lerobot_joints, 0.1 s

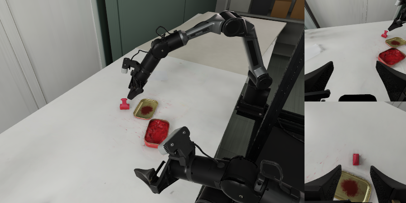R joints 33 121 -92 1 34 0, 446 -6 92, 43 28 -86, 54 -84 -1, 66. L joints -6 3 -1 -4 28 4, 170 280 149, 90 -7 -44, -11 -99 -7, 100. Camera 2 567 593, 40 -68 -61, -86 -51 0
{"right_j1.pos": 33.4, "right_j2.pos": 121.4, "right_j3.pos": -91.7, "right_j4.pos": 0.7, "right_j5.pos": 33.8, "right_j6.pos": 0.0, "right_grip.pos": 66, "left_j1.pos": -6.1, "left_j2.pos": 2.7, "left_j3.pos": -0.7, "left_j4.pos": -4.1, "left_j5.pos": 28.4, "left_j6.pos": 3.9, "left_grip.pos": 100}

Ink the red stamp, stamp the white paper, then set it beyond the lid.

{"right_j1.pos": 33.4, "right_j2.pos": 116.8, "right_j3.pos": -90.4, "right_j4.pos": 0.6, "right_j5.pos": 37.6, "right_j6.pos": 0.2, "right_grip.pos": 70, "left_j1.pos": -6.1, "left_j2.pos": 2.7, "left_j3.pos": -0.7, "left_j4.pos": -4.1, "left_j5.pos": 28.4, "left_j6.pos": 3.9, "left_grip.pos": 100}
